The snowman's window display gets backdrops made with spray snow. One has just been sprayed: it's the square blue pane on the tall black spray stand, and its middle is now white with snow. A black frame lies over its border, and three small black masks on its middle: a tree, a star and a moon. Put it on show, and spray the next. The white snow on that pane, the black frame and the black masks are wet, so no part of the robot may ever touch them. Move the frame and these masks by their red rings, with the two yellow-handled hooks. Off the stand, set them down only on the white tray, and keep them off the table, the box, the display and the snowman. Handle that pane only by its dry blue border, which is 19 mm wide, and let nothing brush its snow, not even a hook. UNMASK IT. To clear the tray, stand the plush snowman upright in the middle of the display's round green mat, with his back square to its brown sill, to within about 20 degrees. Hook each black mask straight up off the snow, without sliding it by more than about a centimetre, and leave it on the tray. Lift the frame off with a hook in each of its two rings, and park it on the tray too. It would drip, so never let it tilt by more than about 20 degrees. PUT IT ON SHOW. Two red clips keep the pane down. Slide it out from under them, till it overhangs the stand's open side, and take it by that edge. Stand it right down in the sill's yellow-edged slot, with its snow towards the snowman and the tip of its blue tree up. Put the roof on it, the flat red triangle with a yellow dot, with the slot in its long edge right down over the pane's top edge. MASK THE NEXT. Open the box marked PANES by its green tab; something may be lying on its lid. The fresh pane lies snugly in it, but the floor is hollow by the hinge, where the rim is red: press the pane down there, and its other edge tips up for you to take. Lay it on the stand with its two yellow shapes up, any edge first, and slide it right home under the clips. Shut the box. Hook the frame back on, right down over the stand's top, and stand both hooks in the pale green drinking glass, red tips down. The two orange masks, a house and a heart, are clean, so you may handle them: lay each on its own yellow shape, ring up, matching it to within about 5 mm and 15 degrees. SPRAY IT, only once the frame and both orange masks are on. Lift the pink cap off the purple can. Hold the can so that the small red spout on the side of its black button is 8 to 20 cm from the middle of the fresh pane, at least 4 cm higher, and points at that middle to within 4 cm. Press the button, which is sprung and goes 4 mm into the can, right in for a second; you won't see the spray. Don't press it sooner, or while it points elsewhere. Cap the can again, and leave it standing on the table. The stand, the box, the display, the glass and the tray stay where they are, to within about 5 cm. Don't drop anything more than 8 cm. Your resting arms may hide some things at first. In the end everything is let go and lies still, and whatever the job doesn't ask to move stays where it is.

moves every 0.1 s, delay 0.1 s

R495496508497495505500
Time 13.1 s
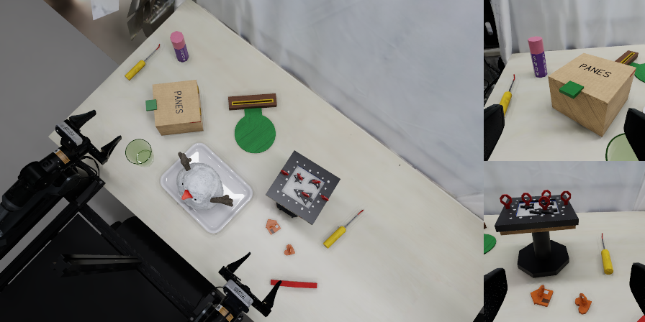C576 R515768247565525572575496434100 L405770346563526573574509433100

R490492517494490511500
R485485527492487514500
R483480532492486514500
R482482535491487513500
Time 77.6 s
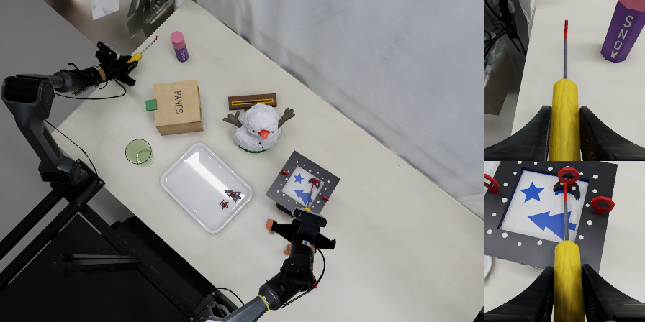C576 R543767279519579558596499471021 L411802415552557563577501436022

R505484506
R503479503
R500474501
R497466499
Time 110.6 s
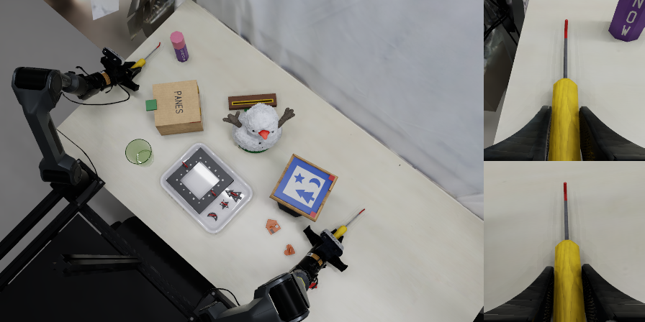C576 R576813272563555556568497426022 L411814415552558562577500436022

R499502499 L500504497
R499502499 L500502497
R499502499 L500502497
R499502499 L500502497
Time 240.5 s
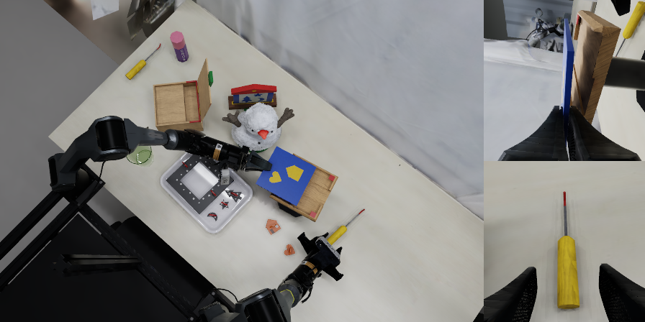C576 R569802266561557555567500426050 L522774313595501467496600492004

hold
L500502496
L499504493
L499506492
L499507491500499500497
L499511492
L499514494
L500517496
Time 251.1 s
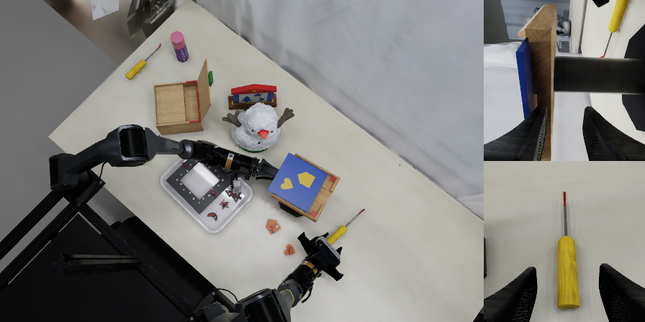C576 R569802266561557555567500426050 L529788310595500468500600498030

L485494508
L488491507
L491489504
L493488503
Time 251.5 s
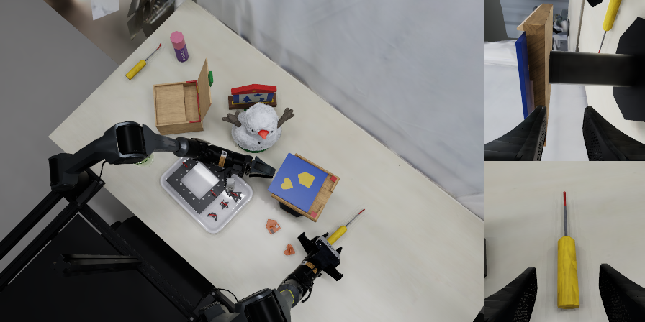C576 R569802266561557555567500426050 L525789313595500469499600498030

L495488501
L496487501
L499489498
L502491495
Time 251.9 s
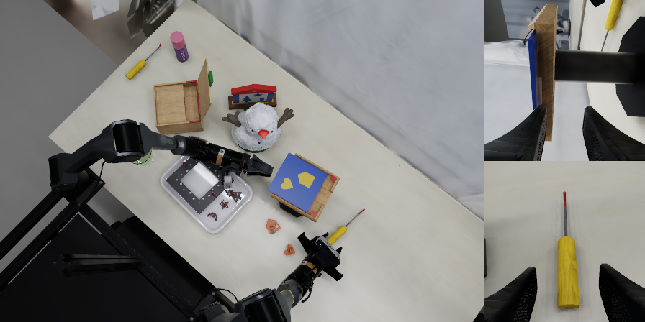C576 R569802266561557555567500426050 L523787313595499469500600498030

L502493495
L502493497
L502493497
L502493497
L502493498
L502493497
L502494498
L502495498
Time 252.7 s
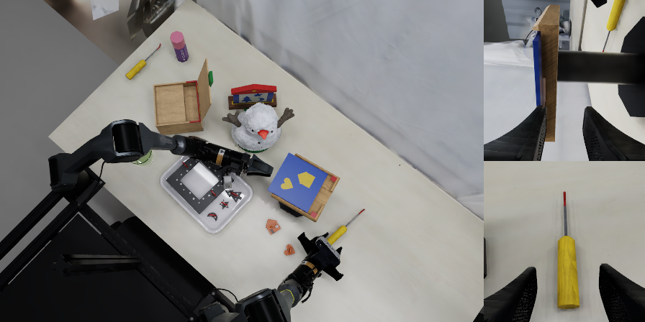C576 R569802266561557555567500426050 L524786313595499469500600498030

L501497499
hold
hold
hold
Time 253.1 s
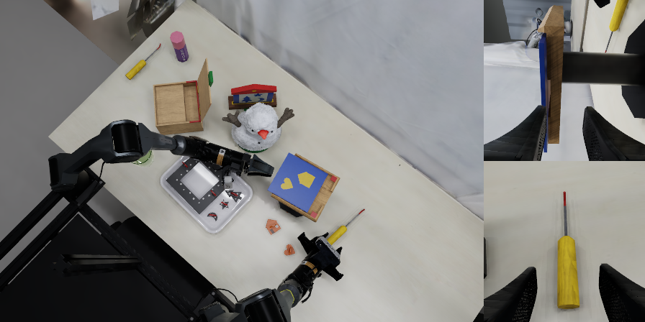C576 R569802266561557555567500426050 L524785312595499468501600499030

hold
L504499499
L507499498
L509500497
L509504496
L508507496
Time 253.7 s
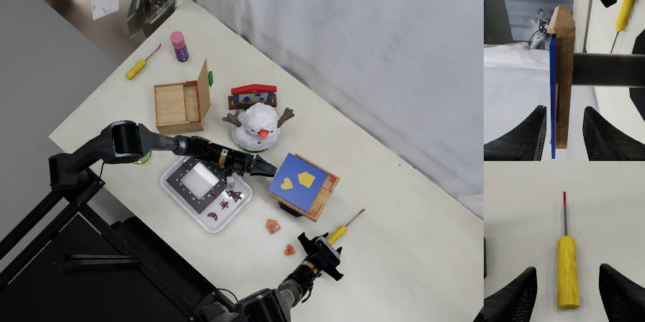C576 R569802266561557555567500426050 L527783311595497468503600500030

L507509497
L507508498
L507507498
L507507498
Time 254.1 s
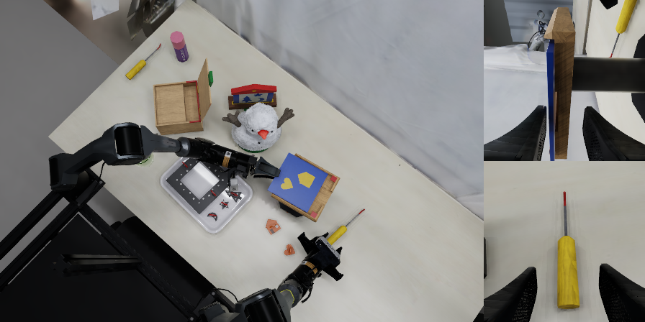C576 R569802266561557555567500426050 L529783310595498467502600500030

L507507498
L507507498
L507507498
L507507499
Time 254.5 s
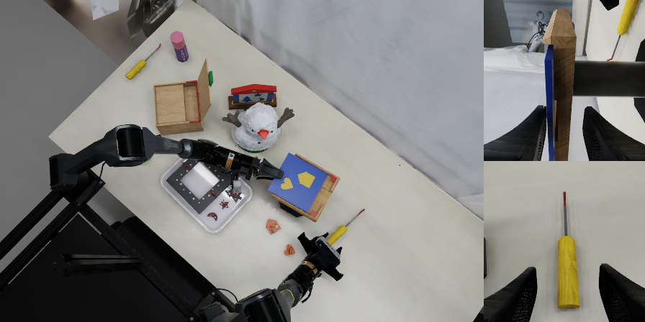C576 R569802266561557555567500426050 L531783308594498467502600500030

L507507499
L505507500
L503507501
L501507502
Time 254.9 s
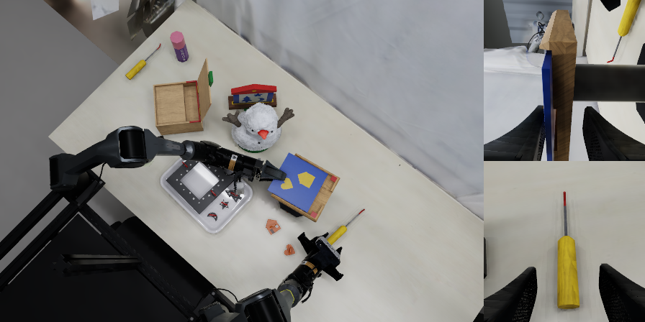C576 R569802266561557555567500426050 L533783308594498467502600500030

L501507503
L501507503
L500505502
L500505502
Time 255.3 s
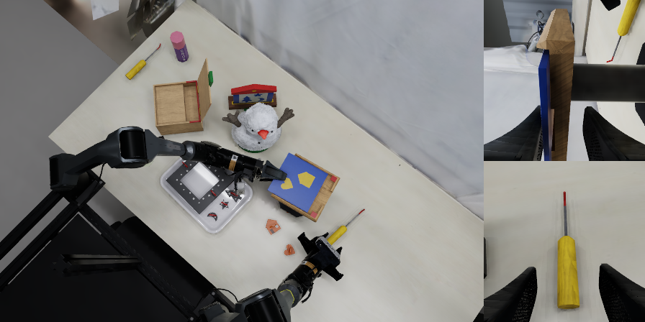C576 R569802266561557555567500426050 L533784308595498468502600500030

L500505502
L500504501
L500504501
L500504501
L500504501
L500504501
L500503501
L499503501
L500503501
L500503500
L499503500
L499503500
L500503501
L500503500
L500502500
L500502500
L500502500
L500502500
L499499500
L499496501
L499494500
L499492500
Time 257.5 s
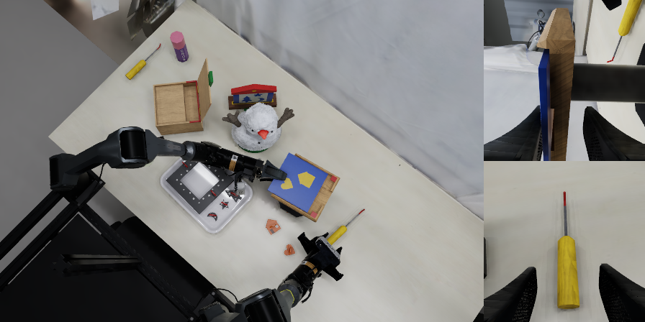C576 R569802266561557555567500426050 L533784308595498468502600499030

L493492504
L487491509
L480491512
L476491514
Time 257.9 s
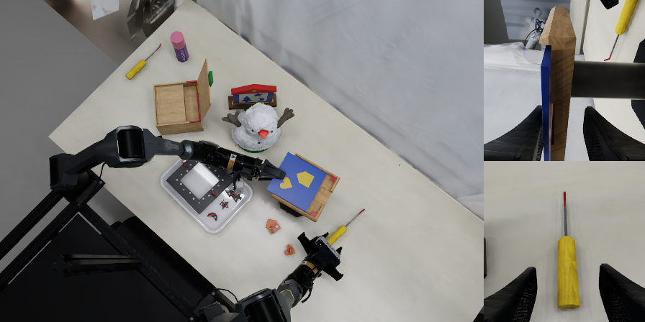C576 R569802266561557555567500426050 L531784309595500469499600498031

L474491514
L473490513
L483486509503502500470
L493478505505503501470
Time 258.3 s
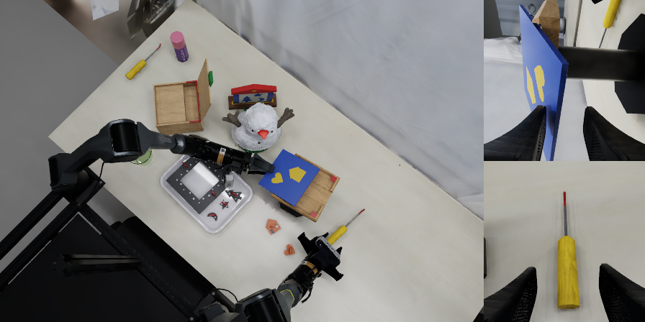C576 R569802266561557555567500426050 L523787315595505470494600498015

L501471501506504501485
L503475502506503504491
L505481503506503506493
L505482504506502507493
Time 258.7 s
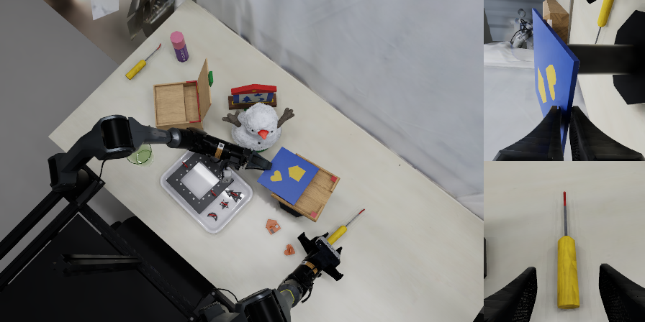C576 R569802266561557555567500426050 L523783316594511467490599504007

L505484505505502507494
L505486506506501507494
L506489504505501505494
L506491502505501503495
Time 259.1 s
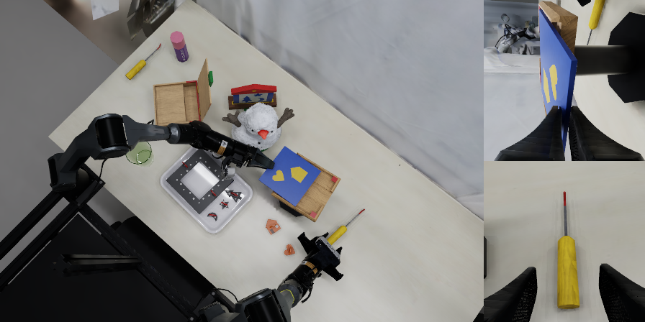C576 R569802266561557555567500426050 L524780316591521465481598508007

L506495501505501501495
L506497499504500500495
L506498499504500499495
L506498499504500499495
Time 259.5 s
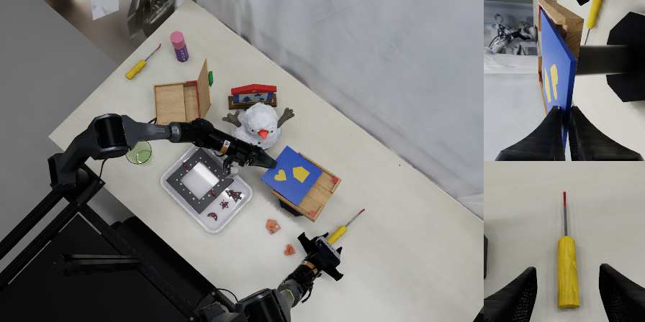C576 R569802266561557555567500426050 L526780317591523465478597509006

L506498498504500499495
L506498498503500499495
L505498498
L503499498
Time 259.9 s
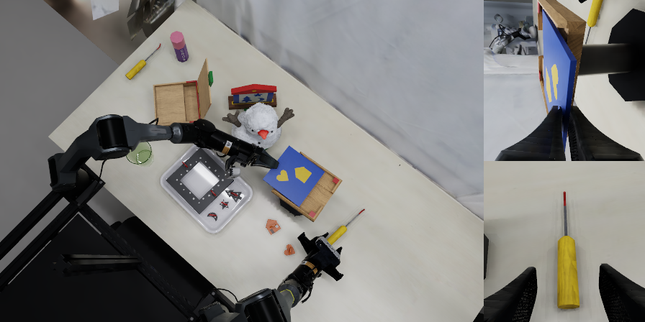C576 R569802266561557555567500426050 L527779316591523465479597510006

L502499499
L501499499
L501499499
L501499499
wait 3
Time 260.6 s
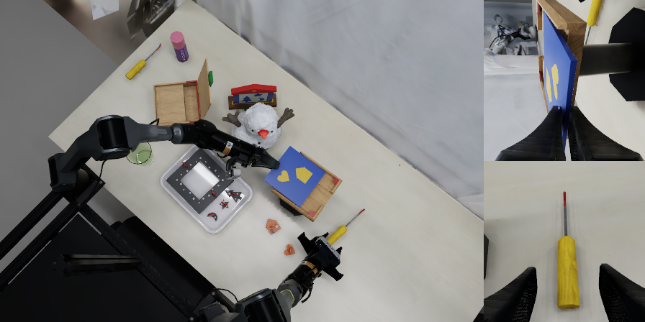C576 R569802266561557555567500426050 L527779316591523465479597512006

hold
hold
L500499500500500500527
L500499500500500500527
L500496499500501499518
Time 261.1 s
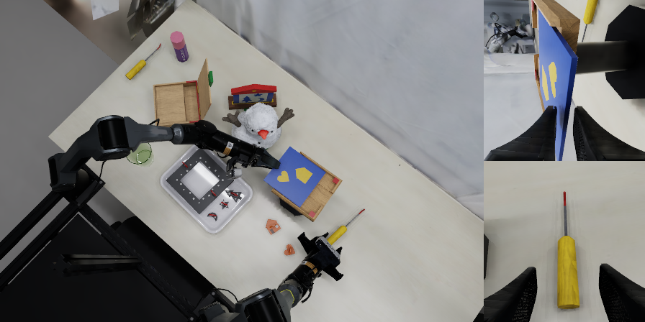C576 R569802266561557555567500426050 L527783317591527468475596512030

L500487496499503497500
L500486496499503496500
L500487497499502496500
L501488498500501497500
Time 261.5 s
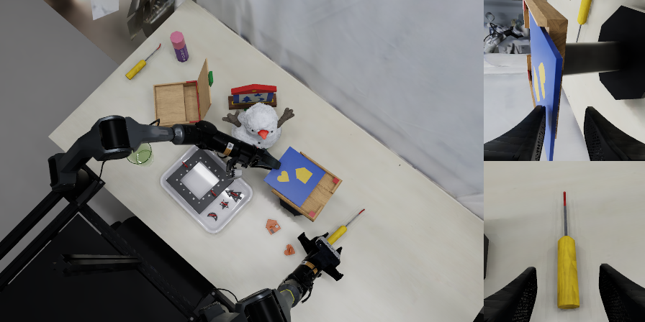C576 R569802266561557555567500426050 L527782316590526466476596512032

L501491499
L501494500
L496497504
L492498506
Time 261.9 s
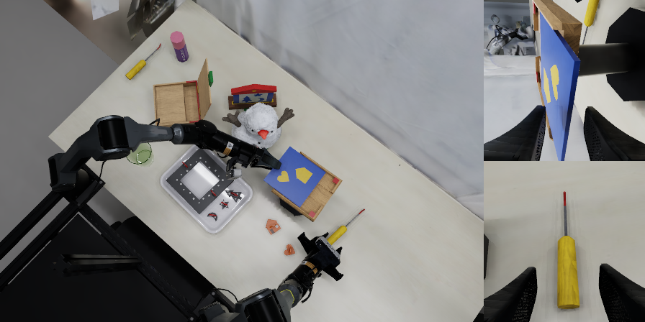C576 R569802266561557555567500426050 L527780316591525465478597512032

L489499506
L491503505
L491505504
L490505503
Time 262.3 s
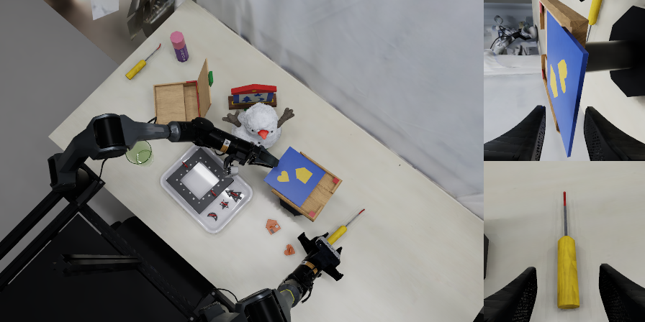C576 R569802266561557555567500426050 L525778317591524465480597513032

L489504504
L489504504
L492504503
L494505502
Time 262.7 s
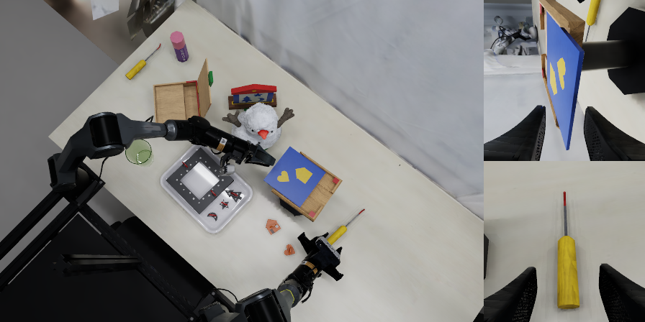C576 R569802266561557555567500426050 L523777318591524465480597513032

L496506501
L497506501
L497506501
L497506501
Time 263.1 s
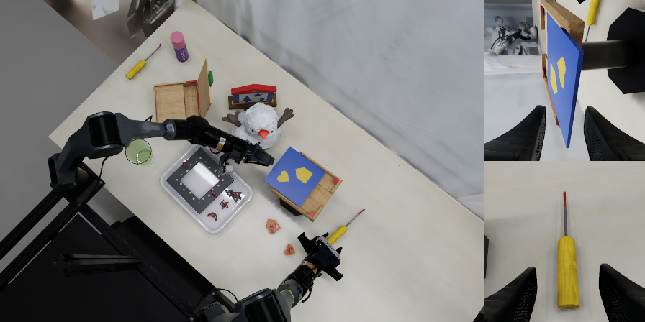C576 R569802266561557555567500426050 L522777318591524465480597513032

L498505501
L499503501
hold
hold
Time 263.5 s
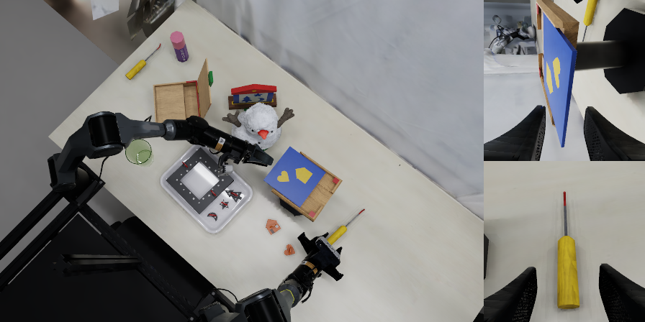C576 R569802266561557555567500426050 L522778318591524466479597513032

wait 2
L500501500500500500468
L500500500500500500468
L500501500500500500484
hold
